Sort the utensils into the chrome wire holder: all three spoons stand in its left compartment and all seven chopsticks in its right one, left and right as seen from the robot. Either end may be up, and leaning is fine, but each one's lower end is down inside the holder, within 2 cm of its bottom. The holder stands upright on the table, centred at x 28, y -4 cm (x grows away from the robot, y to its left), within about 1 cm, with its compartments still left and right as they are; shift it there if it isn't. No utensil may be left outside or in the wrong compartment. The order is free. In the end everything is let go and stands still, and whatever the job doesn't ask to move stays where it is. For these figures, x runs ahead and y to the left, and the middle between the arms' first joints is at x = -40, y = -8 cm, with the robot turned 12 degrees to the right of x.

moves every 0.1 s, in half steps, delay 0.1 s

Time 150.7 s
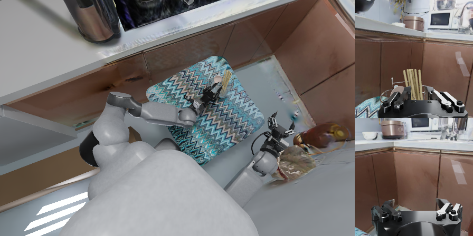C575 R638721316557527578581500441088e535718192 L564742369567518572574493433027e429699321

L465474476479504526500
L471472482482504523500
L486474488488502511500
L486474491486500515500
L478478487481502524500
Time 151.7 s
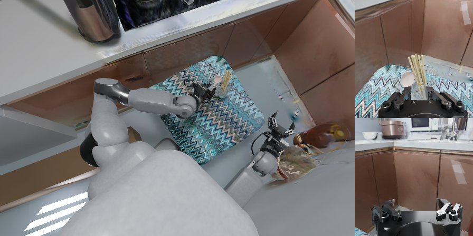C575 R638721316557527578581500441088e535718192 L554735363556557560573500431027e422688330

hold
hold
hold
hold
hold
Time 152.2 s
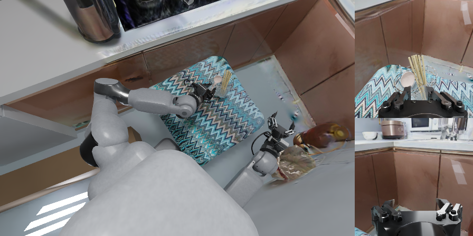C575 R638721316557527578581500441088e535718192 L554734363556557560573500431027e422688330

hold
hold
hold
hold
hold
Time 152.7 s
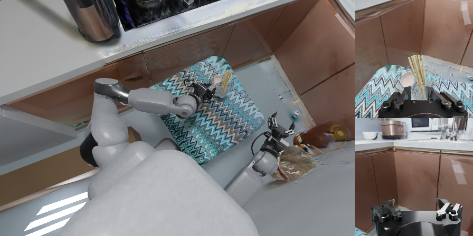C575 R638721316557527578581500441088e535718192 L554734363557557560573500431027e422688330

hold
hold
hold
hold
hold
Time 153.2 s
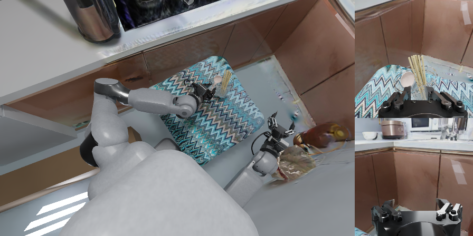C575 R638721316557527578581500441088e535718192 L554734363557557560573500431027e422688330

done
